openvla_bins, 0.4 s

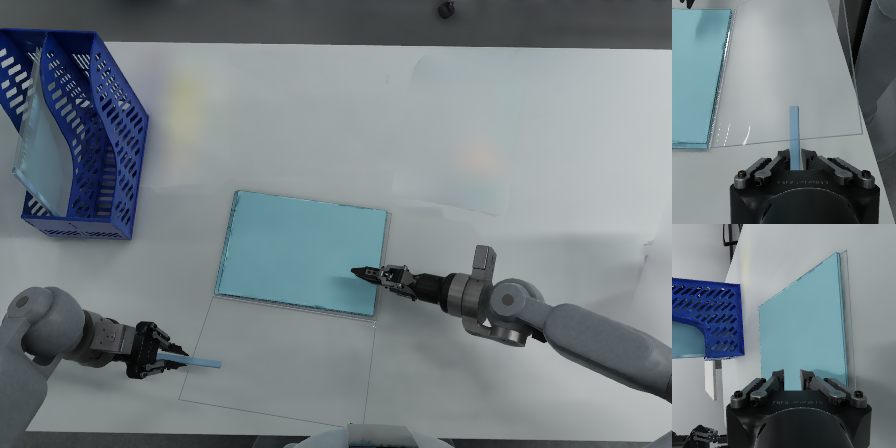R 42 89 1222, -84 -16 51, 43 37 82, 19. L -266 237 1166, 48 32 82, -13 95 -29, 15. Camera 1249, 0 -30 -96

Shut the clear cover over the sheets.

161 139 125 127 119 129 49 128 128 128 128 128 128 0
